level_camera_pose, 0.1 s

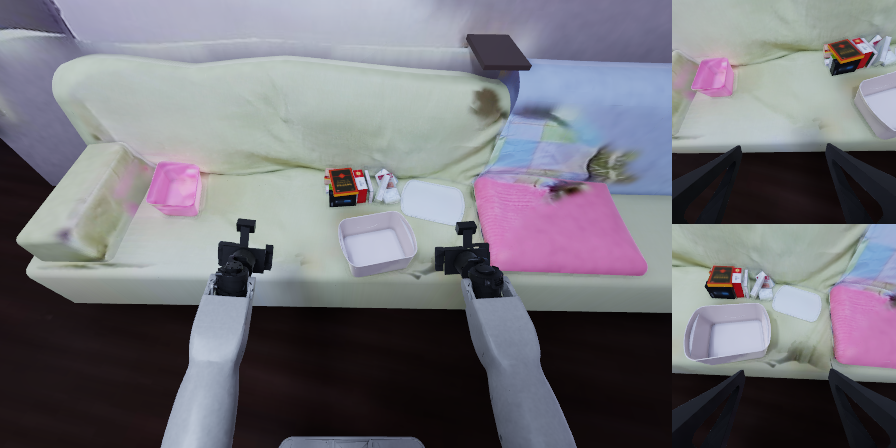R 336 717 445, 6 60 80, 99 -13 1, 89. L -235 710 444, -9 60 79, 99 17 -1, 89. Base. Camera 1066, 0 80 59, 100 -1 0
R584679361506560580599487501089 L441678361491560579599517499089 B500500500

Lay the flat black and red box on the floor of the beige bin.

B500500499
